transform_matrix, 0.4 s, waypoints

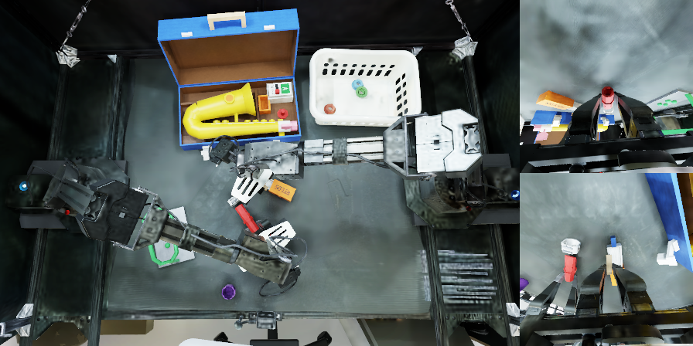R 18 9 45, -5 -2 -100, 83 -56 -3, 10. L -93 29 24, 38 27 -89, -58 82 0, 22. Camera -136 -5 860, 22 2 -98, -1 -100 -2
right matrix: 0.555 0.831 -0.046 0.018 0.831 -0.556 -0.024 0.009 -0.045 -0.025 -0.999 0.045; gripper: 0.010
left matrix: -0.724 -0.578 0.376 -0.093 -0.512 0.816 0.268 0.029 -0.462 0.002 -0.887 0.024; gripper: 0.022

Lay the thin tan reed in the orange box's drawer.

right matrix: 0.515 0.855 -0.062 0.031 0.855 -0.518 -0.035 -0.003 -0.063 -0.035 -0.997 0.037; gripper: 0.003
left matrix: -0.725 -0.577 0.377 -0.093 -0.510 0.817 0.270 0.029 -0.464 0.003 -0.886 0.024; gripper: 0.000
